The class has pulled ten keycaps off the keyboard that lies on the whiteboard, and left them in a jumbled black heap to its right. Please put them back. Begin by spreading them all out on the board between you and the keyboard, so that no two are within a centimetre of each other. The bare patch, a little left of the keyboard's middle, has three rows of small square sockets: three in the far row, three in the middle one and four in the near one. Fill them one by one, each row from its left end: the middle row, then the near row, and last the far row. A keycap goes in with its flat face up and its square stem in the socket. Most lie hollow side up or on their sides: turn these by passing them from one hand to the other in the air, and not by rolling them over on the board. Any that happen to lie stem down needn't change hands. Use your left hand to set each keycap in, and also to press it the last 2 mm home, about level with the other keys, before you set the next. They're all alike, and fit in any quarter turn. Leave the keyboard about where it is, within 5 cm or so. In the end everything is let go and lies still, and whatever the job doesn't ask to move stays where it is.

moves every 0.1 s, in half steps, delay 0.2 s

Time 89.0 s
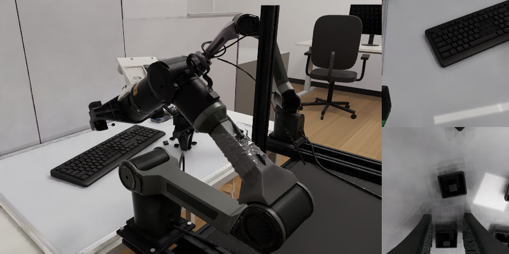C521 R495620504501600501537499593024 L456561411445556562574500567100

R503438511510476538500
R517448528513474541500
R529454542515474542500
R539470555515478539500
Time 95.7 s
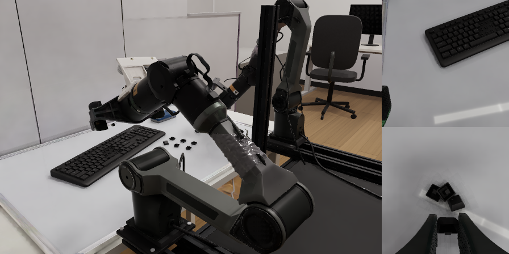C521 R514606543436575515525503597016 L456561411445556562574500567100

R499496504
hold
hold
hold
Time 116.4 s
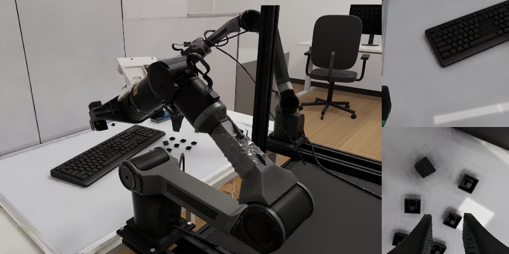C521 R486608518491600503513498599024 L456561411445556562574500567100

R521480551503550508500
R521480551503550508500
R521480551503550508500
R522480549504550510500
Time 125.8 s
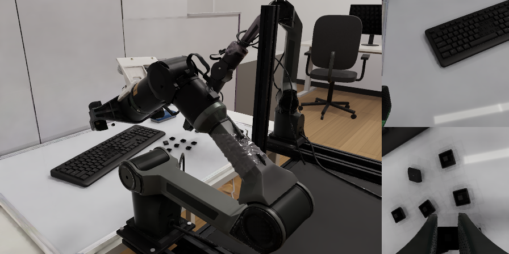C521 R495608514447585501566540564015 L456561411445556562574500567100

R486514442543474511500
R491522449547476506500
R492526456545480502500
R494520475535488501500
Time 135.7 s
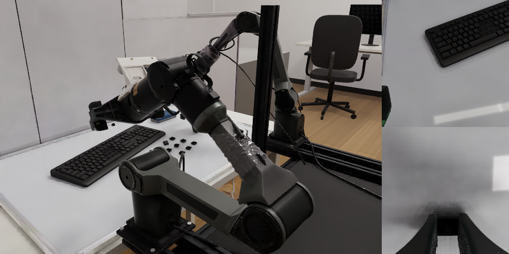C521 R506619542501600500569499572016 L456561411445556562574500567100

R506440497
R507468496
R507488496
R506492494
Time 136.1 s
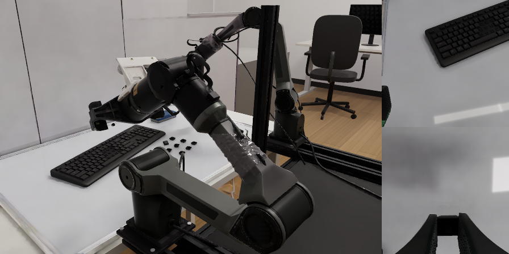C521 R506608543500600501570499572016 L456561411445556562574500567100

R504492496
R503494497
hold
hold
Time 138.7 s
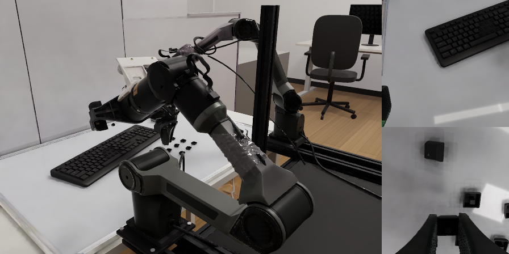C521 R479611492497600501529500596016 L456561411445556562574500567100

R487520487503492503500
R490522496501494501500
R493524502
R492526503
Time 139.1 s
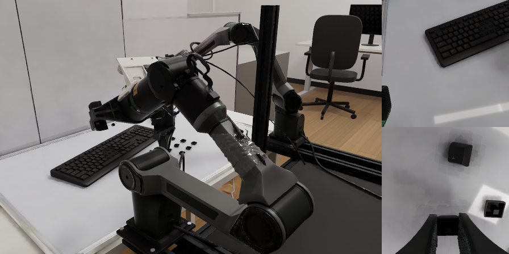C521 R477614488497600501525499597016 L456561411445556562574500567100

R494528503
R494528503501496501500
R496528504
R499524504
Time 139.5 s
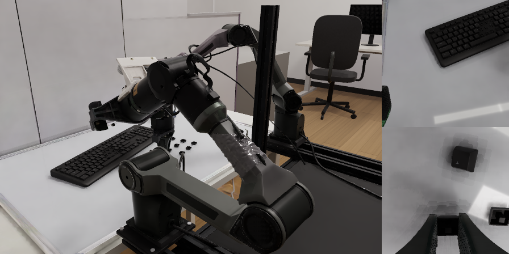C521 R477617488497600501525500597016 L456561411445556562574500567100

R500520506
R503516506
R504516507
R504514507
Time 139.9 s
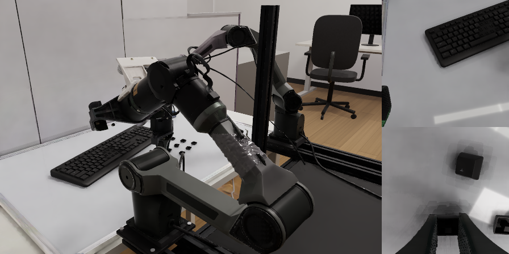C521 R476618487496600501524500597016 L456561411445556562574500567100

R504514507
R503512506
R503508506
R501504504
hold
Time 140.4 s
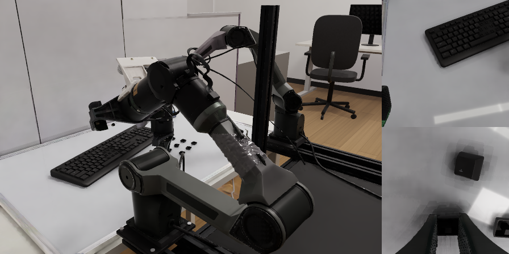C521 R476620488496600502523499597016 L456561411445556562574500567100

hold
hold
R500500500501500501515 L497508511493504487460
R500500500500500500515 L493514524484510476460
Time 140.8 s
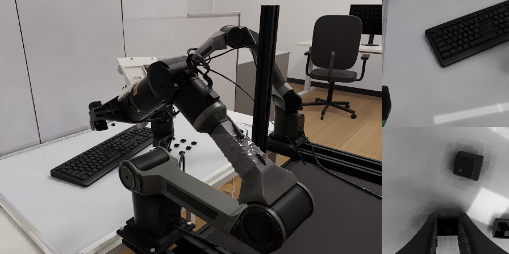C521 R476620488496600502523499597016 L456561411445556562574500567100

R499480499492502509510 L491520533478512468460
R499462499482506516500 L489518537477510466460
R501450501475510526500 L486518540474506466473
R500446503471514530500 L484518543473506468489
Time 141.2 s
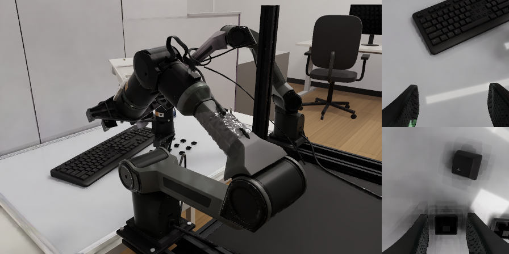C521 R477620488495600501522500598030 L455565414457569558578495563046

R506452511472518534500 L481520548471504469500
R510458518475522534500 L482524555471504469500
R517466525479526536500 L480528564470498471500
R520472531482528536500 L476532565468494475500
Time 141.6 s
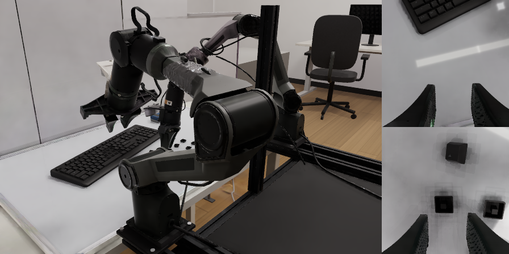C521 R479613489479597488527518595030 L454570421474585545578491562027

R520478534489528534500 L473534571470490479500
R519480535496526533500 L470536574471488483500
R515482531499522527500 L473532565477490486500
R513484532503520525500 L474532567481488490500
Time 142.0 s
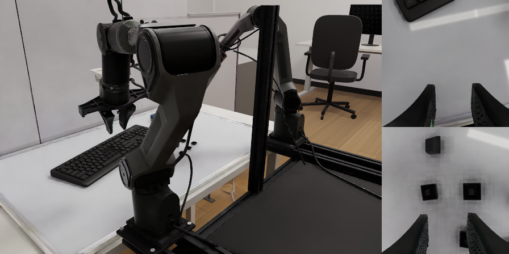C521 R484611494461591484536531588030 L451577431488595527575491566027

R515486534507520524500 L474534570483488495500
R517488534510520524500 L474536573484486496500
R520488534514518522500 L473538574486484497500
R520486534519518521500 L473538574490482499500
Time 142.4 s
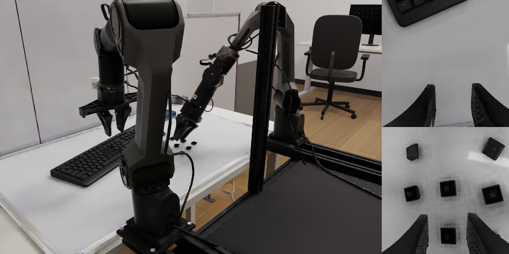C521 R488610499449586492541533585030 L447583441493599514569495572027

R519486532520516519500 L471536573492482500500
R520488534523516517500 L473536574494482503500
R520490534526512514500 L473538574496482504500
R520490531527510512500 L473538574497482503500
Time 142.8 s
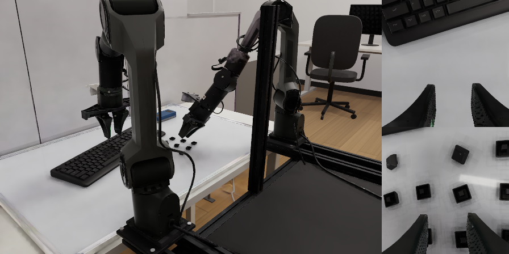C521 R492609505440580505546529584030 L443590452494600506562499579027

R520494531527510509500 L473538574499482504500
R519496529528510508500 L473536574501482504500
R517498528528508505500 L477534570503482506500
R513500521520506503500 L484522551501488504500
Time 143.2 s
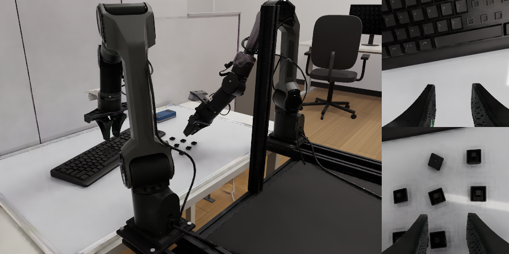C521 R496608509436575519548519586030 L439597463492600503553502585027

R512506517516504498500 L487520543501490504500
R509512511513504498500 L488516538501492504500
R509516508511504497500 L486516537503492506500
R509514508510504498500 L489514531504492504500
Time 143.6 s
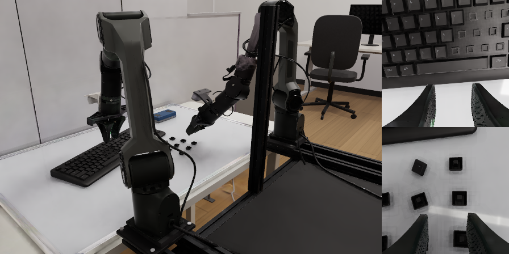C521 R498607513436571529550510586030 L436602471490599503546502589027

R506510508507504498500 L491510527503494503500
R506508508 L493508524503496503500
R504508507503504500500 L493506521501496504500
R506508506503502500500 L495506520
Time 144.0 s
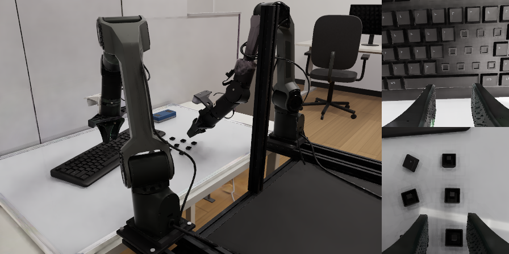C521 R499609514437571533550504586030 L434605476489599503542502591027

R504508504506502500500 L495506520501496504500
R503506503 L496506518
R501504501 L497504514
L499500510
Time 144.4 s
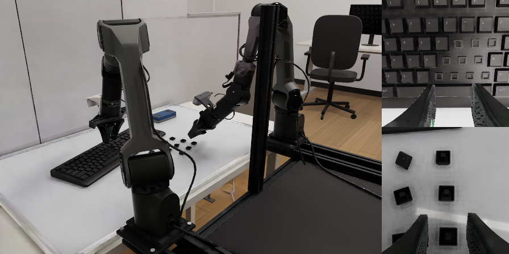C521 R500610515438570535551502586030 L433606478487599503539502592027

L499498507
L499498504
L500498506
L500498503
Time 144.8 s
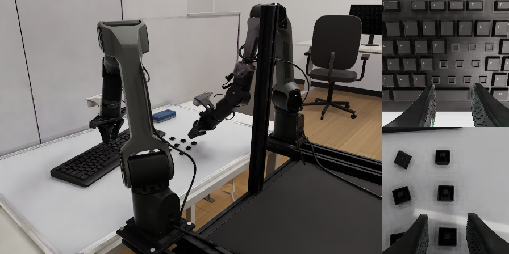C521 R500611515438570535551501586030 L433607479487599504539502592027

hold
hold
hold
R500510500
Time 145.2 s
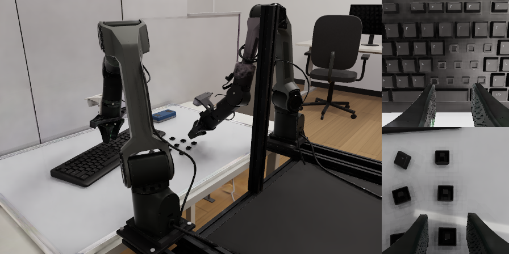C521 R500611515438570536551502586030 L433606480486599504539502592027

R500520500500502497500
R499522499
R497516497
R494512497500500500500
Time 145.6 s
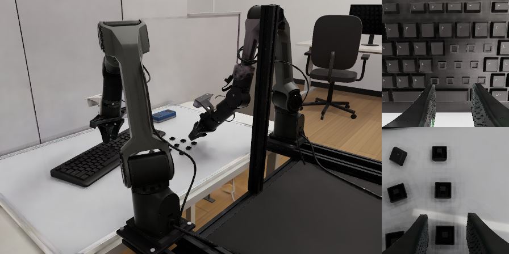C521 R500613515439570537552501585030 L433606480486599504539502592027

R493512496
R493514496500500500500
R490514496
R490508496500500500500
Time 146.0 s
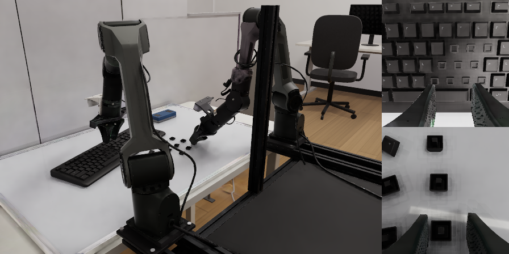C521 R501616515441571538553499585030 L433606480486599504539502592027

R489502495
R489498495
R490496496
R490496496
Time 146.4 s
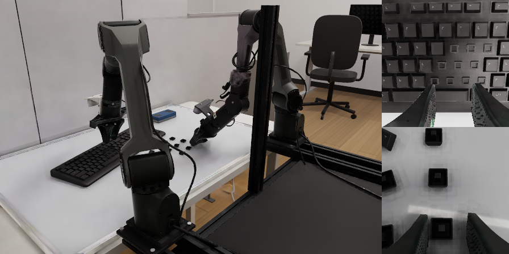C521 R501618515441572538553499585030 L433606480486599504539502592027

R490498496
R493498496
hold
hold
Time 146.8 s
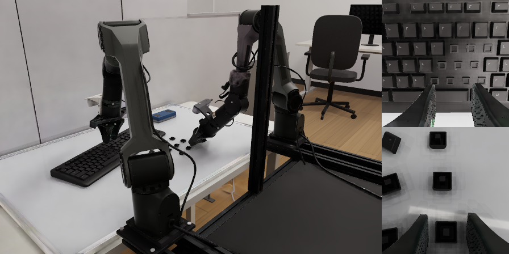C521 R500617515441571538553499585030 L433606480486599504539502592027

hold
R500502500499500499479
R500502500499500499479
R500500500500500500490
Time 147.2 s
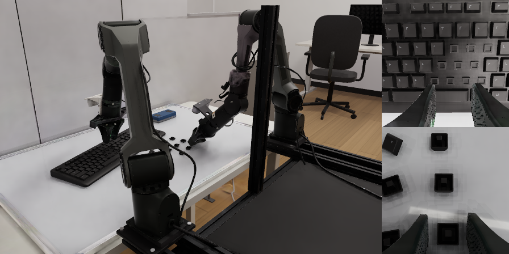C521 R500617515441571538553499585025 L433606480486599504539502592027

R501500499500500500494
R501500501500500500494
R501500501500500500494
R501466501500500500504
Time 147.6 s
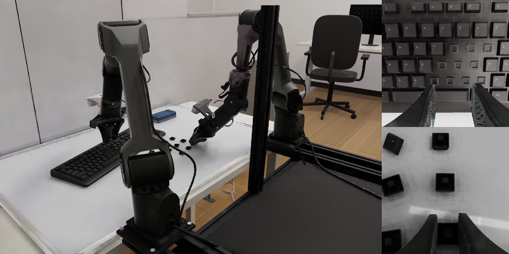C521 R500617515441571537552499585016 L433606480486599504539502592027

R501430501
R501404501
R500396500
R500430497
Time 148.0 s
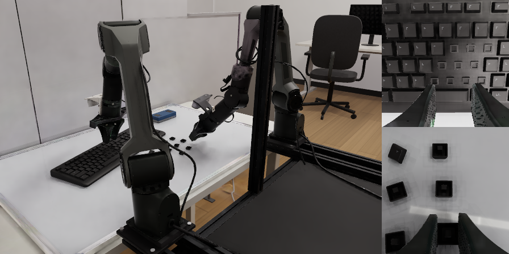C521 R500611515441571537553499585016 L433606480486599504539502592027

R503466497
R501490499
R499494496
R497494497
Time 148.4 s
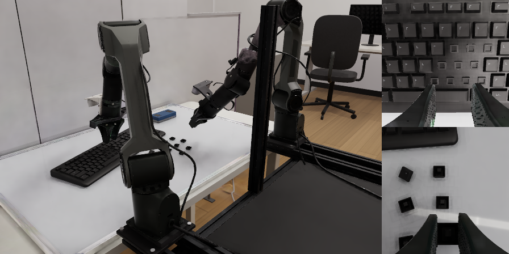C521 R500601515441572538553499585016 L433606480486599504539502592027

R497494497
R497494497
R497496497
hold
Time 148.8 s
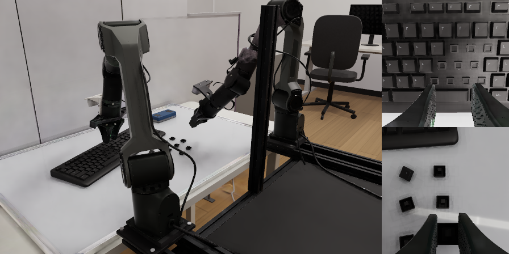C521 R500600515441572538553499585016 L433606480486599504539502592027

hold
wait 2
R500500500472534517500 L507492501508502494500
R500500500443566533500 L516484504518506490500
R500500503420592548500 L520478503524508487500
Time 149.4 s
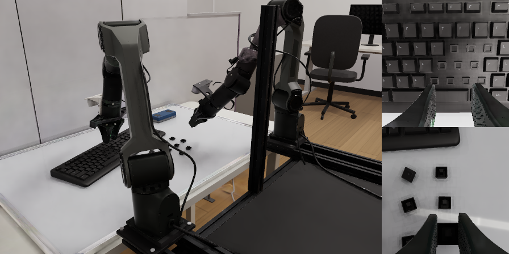C521 R500600515441571537554500584016 L433606480486599504539502592027

R500500503413602552500 L523478502527508484500
R501502501412604554500 L521478501527508484500
R500500503412604554500 L523478500527508484500
R492496500426574537500 L523476500527508484500
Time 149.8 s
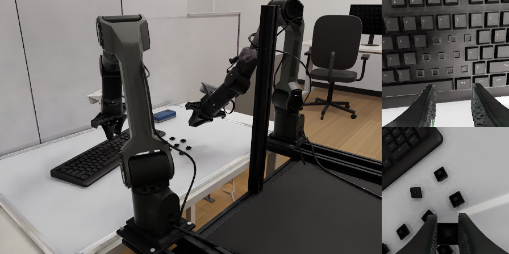C521 R501602513441572537579544542016 L436604482493598517543488589027

R482490496438544524500 L521474501527508484500
R473484493449520515500 L521474501527508484500
R470484491452512512500 L521474501527508484500
R467482491452508509500 L523476502527508484500
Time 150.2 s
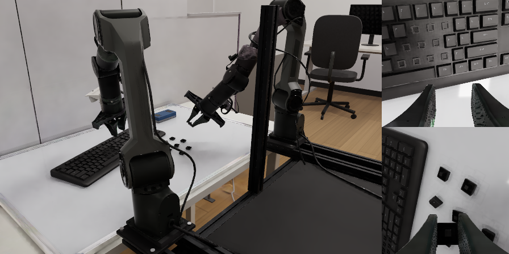C521 R500602511440574531574566487016 L441600483503595531546471584027

R466482489452504509500 L523474502527508484500
R464480488453502508500 L523474502528508485500
R466478486453500508500 L521474501528508485500
R464476485453498508500 L520474503528508485500
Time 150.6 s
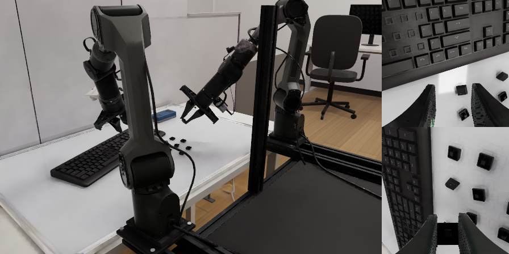C521 R494599508437576514569563465016 L445596484513589544547455576027

R463476486451498508500 L520472503528506485500
R463478484449496506500 L523472502527506484500
R464482482451494505500 L524472501528508483500
R464484482452490504500 L525472500528510483500
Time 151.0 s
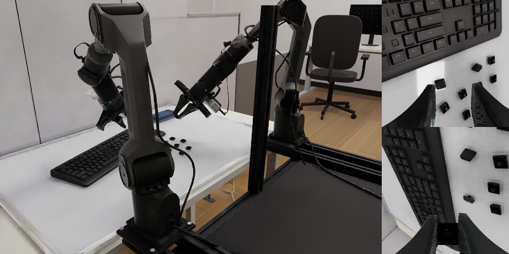C521 R487594505432573494565556449016 L448592486522580556545441567027

R464484482452488504500 L528470500528510483500
R466482484452486504500 L530470501528510483500
R467482482452484504500 L531468502528510483500
R470484482452482504500 L531470502529510481500
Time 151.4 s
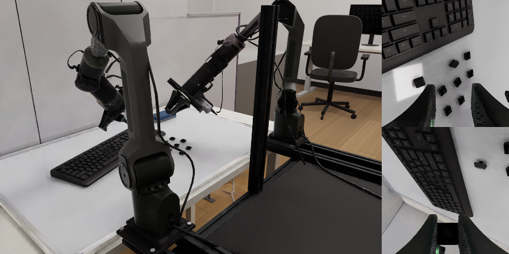C521 R480590502430566473565543438016 L451589487530569566543429556027

R470484482452482504500 L531468502529512481500
R471486481452480504500 L531470505529512481500
R471486481456478502500 L528474505528510483500
R481490485466484501500 L523486502520506486500
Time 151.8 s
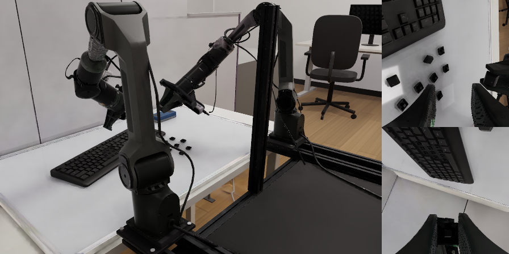C521 R474586499432554451570530436016 L456584488538556573539418542027

R487496487476488499500 L520492505514504488500
R490502487482492499500 L517496508510504490500
R490506487484492499500 L516498510508504491500
R490506487487492499500 L517500508508504491500
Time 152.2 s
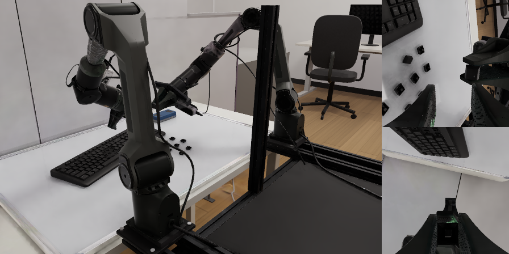C521 R470584496436544437575521438016 L459581490543547577536413533027

R490504487487494499500 L519498510507504493500
R488502486487494499500 L521498510506504491500
R491502489487496499500 L520498508506504491500
R496500490489496497500 L516498504504504493500
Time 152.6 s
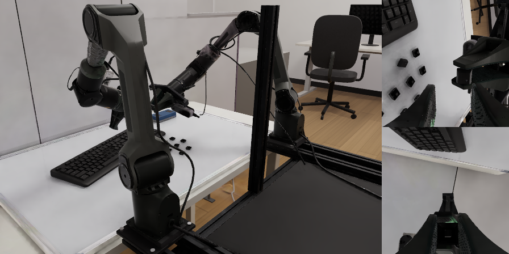C521 R468585495438541433577518439016 L460581492544544578535411530027

R498500493491498497500 L513498501504502493500
R500500494493500499500 L511496500504502493500
R501502496494500497500 L511498500503502494500
R503504494494498497500 L510498498503504494500
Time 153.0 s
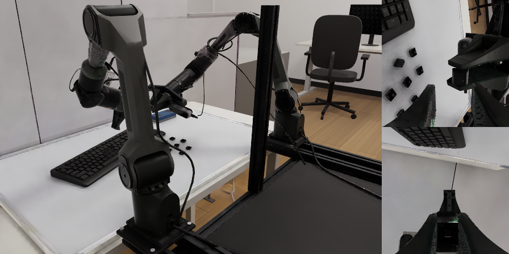C521 R467584494439539431578517440016 L461581493544543579534411530027

R503504494 L510500498
L506500500
hold
hold
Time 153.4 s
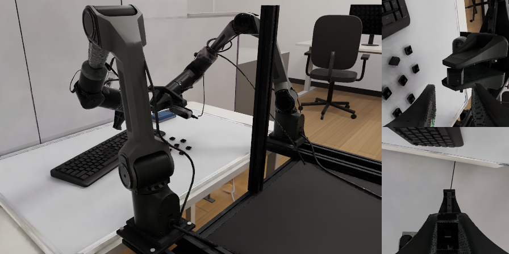C521 R468585493439538430579515440016 L462581493546541578533410528027

hold
L507504507500502500500
L513508515500506500500
L512506514
L510502518
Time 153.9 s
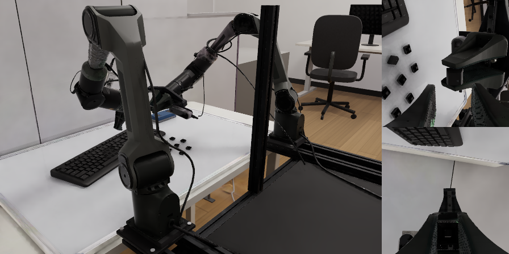C521 R468585493439537430579514440016 L463582493547541578532409528027

L507498521503504503500
L507498521503506503500
L502498518
L502500516
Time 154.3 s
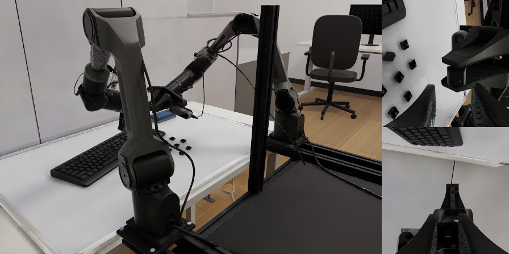C521 R468585493439537430579515440016 L466583495550541576532409527027

L503500517501504501500
L505502518
L503500520501504501500
L503498514
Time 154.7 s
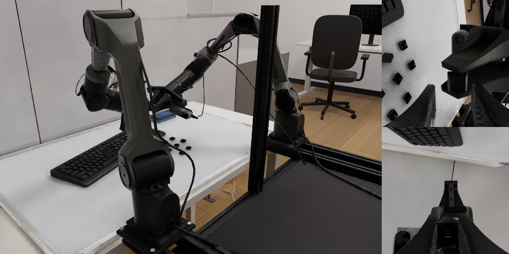C521 R468585493439537430579515440016 L467584497552541575532409527027

L499494510
L497494506
L496492507
L497494506
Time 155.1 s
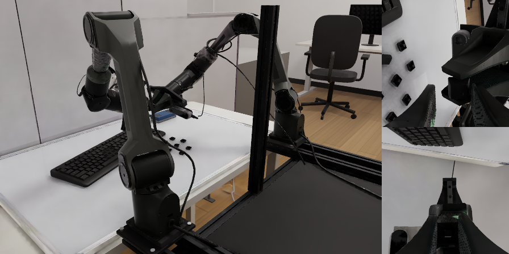C521 R468585493439537430579515440016 L468585498553541574533409526027

L497494506
L499496504
L500498503
hold
hold
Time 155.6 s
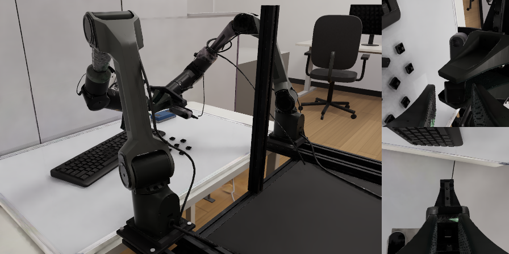C521 R468585493439537430579515440016 L467584499553540575533409526027

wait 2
L499500499500500500482
L499500499500500500482
L499500501500500500491
L497500500500500500494
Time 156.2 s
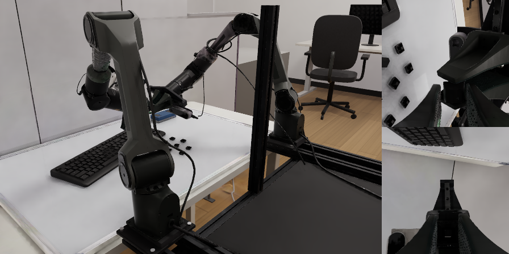C521 R468585493439537430579514440016 L468584499553540575533409526017

L497500500501500501494
L497500500501500501494
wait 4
R500500500500500500514
R500500500500500500509
hold
